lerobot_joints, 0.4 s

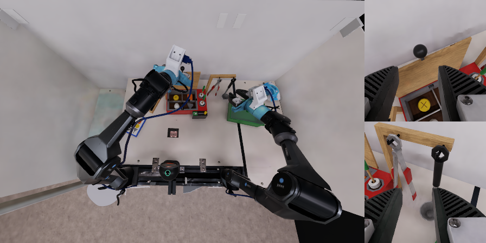R joints -25 89 -50 -94 -44 67, 426 -295 177, 80 40 -44, 45 -89 1, 34. L joints -39 110 -111 21 50 -19, 476 1 266, 74 -23 -64, -37 -92 -10, 45. Camera 115 -16 691, 28 -1 -96, 2 -100 1
{"right_j1.pos": -25.3, "right_j2.pos": 88.5, "right_j3.pos": -50.4, "right_j4.pos": -93.9, "right_j5.pos": -44.2, "right_j6.pos": 67.0, "right_grip.pos": 37, "left_j1.pos": -38.6, "left_j2.pos": 110.0, "left_j3.pos": -111.3, "left_j4.pos": 20.9, "left_j5.pos": 49.8, "left_j6.pos": -18.9, "left_grip.pos": 48}

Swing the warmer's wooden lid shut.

{"right_j1.pos": -15.7, "right_j2.pos": 71.0, "right_j3.pos": -35.4, "right_j4.pos": -87.8, "right_j5.pos": -29.9, "right_j6.pos": 71.8, "right_grip.pos": 37, "left_j1.pos": -41.5, "left_j2.pos": 115.3, "left_j3.pos": -118.1, "left_j4.pos": 29.1, "left_j5.pos": 53.7, "left_j6.pos": -26.9, "left_grip.pos": 47}
